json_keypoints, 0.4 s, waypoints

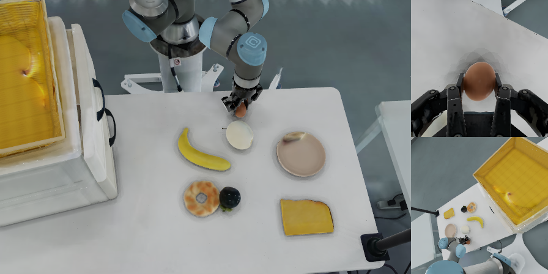R 222 336 23, 1 0 -100, -79 62 0, 45. Camera 830 466 999, -42 -17 -89, -42 91 3
{"arm": {"points": [221.8, 336.1, 143.2, 247.8, 316.4, 23.3, 197.0, 356.2, 23.1]}}

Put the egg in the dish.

{"arm": {"points": [224.2, 343.9, 173.8, 234.5, 336.5, 53.8, 215.2, 351.6, 53.7]}}
